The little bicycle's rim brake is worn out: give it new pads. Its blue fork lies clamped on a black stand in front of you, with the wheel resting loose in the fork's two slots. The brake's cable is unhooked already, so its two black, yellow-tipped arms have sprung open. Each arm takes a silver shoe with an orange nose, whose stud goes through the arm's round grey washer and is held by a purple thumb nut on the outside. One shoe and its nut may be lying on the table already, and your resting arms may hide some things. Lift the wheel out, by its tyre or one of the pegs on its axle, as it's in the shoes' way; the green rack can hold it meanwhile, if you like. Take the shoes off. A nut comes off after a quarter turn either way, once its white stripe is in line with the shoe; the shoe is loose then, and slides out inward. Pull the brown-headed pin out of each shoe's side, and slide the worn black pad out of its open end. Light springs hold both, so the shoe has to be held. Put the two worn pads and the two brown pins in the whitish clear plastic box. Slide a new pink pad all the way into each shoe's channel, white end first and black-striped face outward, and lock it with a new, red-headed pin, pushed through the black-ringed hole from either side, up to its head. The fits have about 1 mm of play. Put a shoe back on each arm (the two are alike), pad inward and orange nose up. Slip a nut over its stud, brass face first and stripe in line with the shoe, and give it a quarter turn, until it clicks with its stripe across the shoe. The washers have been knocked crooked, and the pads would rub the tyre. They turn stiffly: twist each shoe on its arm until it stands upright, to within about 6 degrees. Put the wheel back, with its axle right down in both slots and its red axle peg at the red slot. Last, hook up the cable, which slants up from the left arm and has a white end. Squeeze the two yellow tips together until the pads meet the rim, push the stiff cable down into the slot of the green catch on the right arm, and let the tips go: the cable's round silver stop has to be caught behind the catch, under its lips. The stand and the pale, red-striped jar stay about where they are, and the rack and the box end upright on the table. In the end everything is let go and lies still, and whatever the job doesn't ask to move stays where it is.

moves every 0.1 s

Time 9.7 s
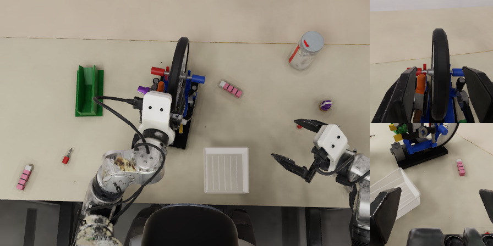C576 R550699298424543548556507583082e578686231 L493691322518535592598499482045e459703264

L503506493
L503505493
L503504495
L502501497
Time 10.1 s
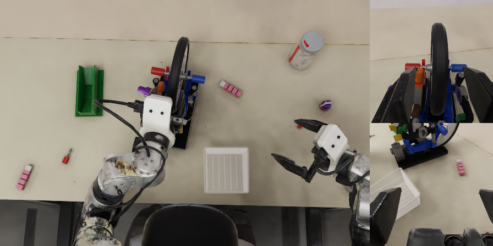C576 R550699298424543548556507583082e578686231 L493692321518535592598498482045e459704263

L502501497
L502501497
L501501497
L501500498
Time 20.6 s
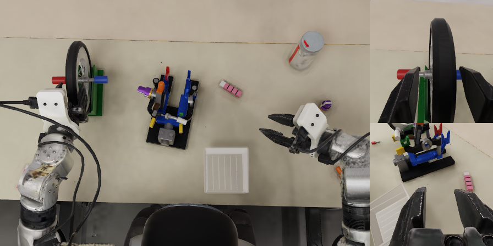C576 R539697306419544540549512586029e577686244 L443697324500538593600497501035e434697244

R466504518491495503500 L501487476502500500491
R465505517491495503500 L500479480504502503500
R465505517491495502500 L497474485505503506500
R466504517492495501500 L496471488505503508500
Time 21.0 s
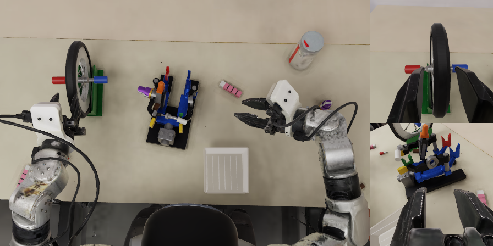C576 R526697313415543531543522588028e572687257 L442690317501535594600501499030e432695239

R466504516493496500500 L495470493506504510500
R465504516493496500500 L494468498507506512500
R465503515494496500500 L493469501507505513500
R465502514495497500500 L491473502508504513500
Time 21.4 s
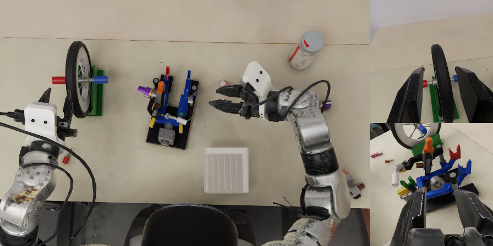C576 R513698319413543523537529588028e564686267 L442681316505528596599514491030e428690239

R463502512496497499500 L493476502508504513500
R463501511497497499500 L493478502509504513500
R463500510498497499500 L497482502509504514500
R462500510498498499500 L499488503509504514500
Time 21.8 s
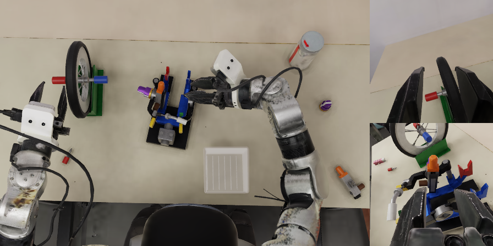C576 R500698322411543517534534588028e555685274 L441675317508520598595528486030e427688236

R461498510499498499500 L502491503509505514500
R476498507 L506497503510506516500
R490498504 L509501503511507519500
R497497502 L513508504512508521500
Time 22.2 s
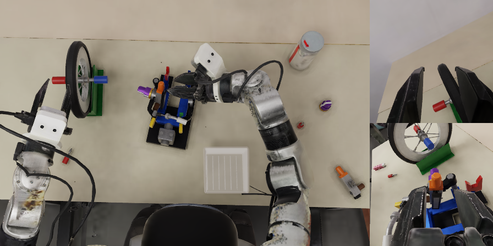C576 R493699325412544516534537587028e549683277 L444676318513511598587546483030e427688233

R496496501 L516512504512509521500
R496495501 L517518504512509521500
R497496500 L519521503512509521500
R498498500 L520524503511509521500
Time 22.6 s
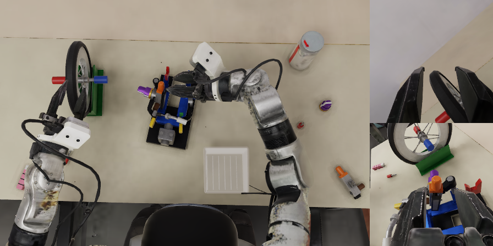C576 R492698325412544516533535588028e549683278 L450682319523501597572567482030e429690231

R498499500 L520525503511509521500
R499499500 L520525503511509521500
L521525502511510520500
L521526501511510520500
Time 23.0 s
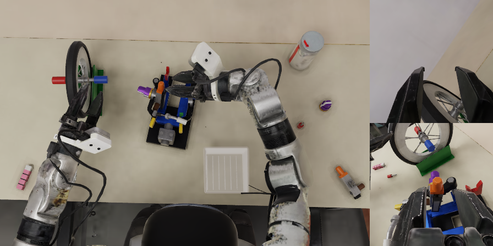C576 R492698325412544516533534588028e549683278 L457690320534495594552584486030e430692232

L521527501510510520500
L521528501510509521500
L521528501510509521500
L520527501510509519500
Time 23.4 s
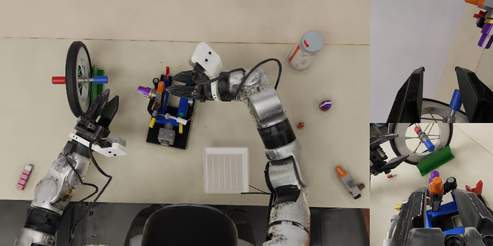C576 R492698325412544516533534588028e549683278 L465699321546492589530595493030e432695237

L518525501508508516500
L514521500506507513500
L508513499503504508500
L506509499503503507500
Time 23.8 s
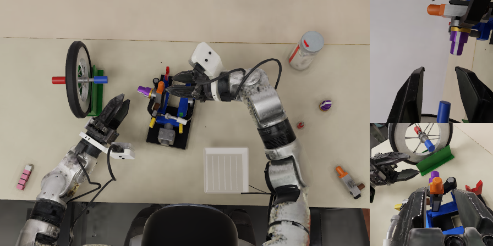C576 R492698325412544516533534588028e549683278 L470706320553493584516599498030e433696240

L506507500504503506500
L506508501504503506500
L505507501503502505500
L505507501503502505500
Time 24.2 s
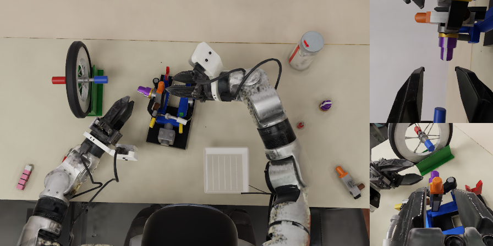C576 R492698325412544516533534588028e549683278 L472708320557493582509600502030e434696242

L505506501503502505500
L505506502503502505500
L503504501502502504500
L501502501
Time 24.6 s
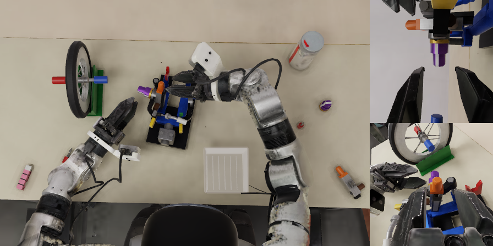C576 R492698325412544516533534588028e549683278 L474711321559494581504600504030e434697243

hold
hold
L499498501
L499498501
L499498501
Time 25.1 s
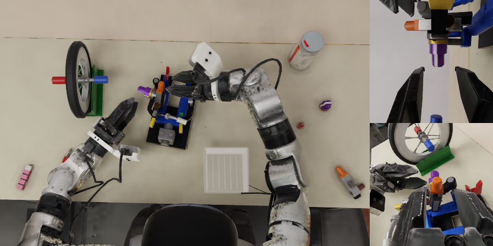C576 R492698325412544516533534588028e548683278 L474711321559494580504600504030e434697244

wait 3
R492502501499500501500 L503498508501499499500
R485505503499500502500 L507498515501499498500
R488505503 L506500512
R490505504 L505504509498500499500
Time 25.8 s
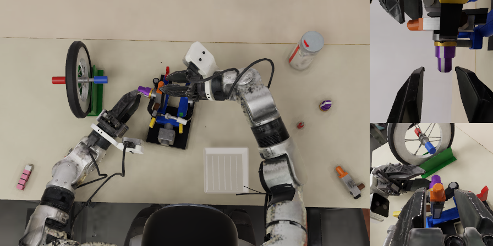C576 R489700326411543515532536587028e546683278 L476709325559492580505600506030e436698247

R490504503500500501500 L505503509
R491503502 L505501508
R493502501 L505502505
R493502501 L505502504
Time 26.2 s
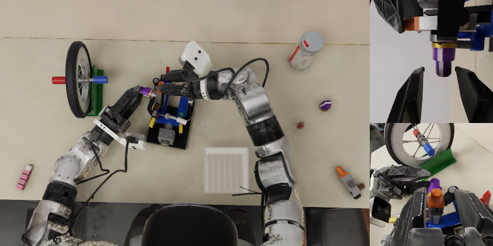C576 R486701327411542516532537587028e544683279 L477709327559492580505600505030e437698249

R494501500 L504501504
R497500500 L502501502
R498499499
R498499499
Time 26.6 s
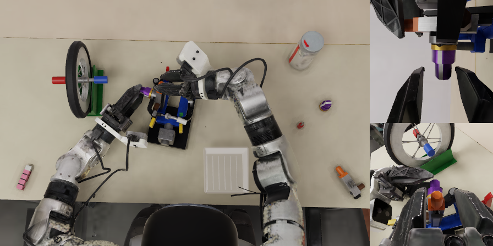C576 R486701327411542516533537587028e543683279 L477710328559493580505600505030e437698250

R498499499501500500471 L501500500500500499470
R498499499501500500471 L501500500500500499470
R498500499500500500486 L501500500500500499484
R499500500500500500489 L501500500500500499485
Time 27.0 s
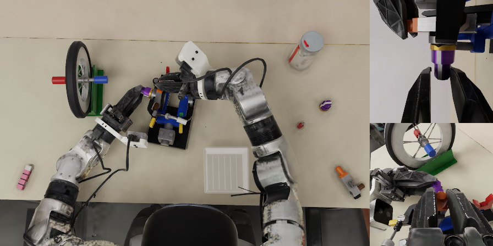C576 R485701326411542516532536587012e543683279 L477710328559492580506600505016e437698250

R499500500500500500489 L501500500500500499485
R499501500500500500489
R499500499502500499490 L501500500492500502490
R498500498504500499490 L501501500485500504490
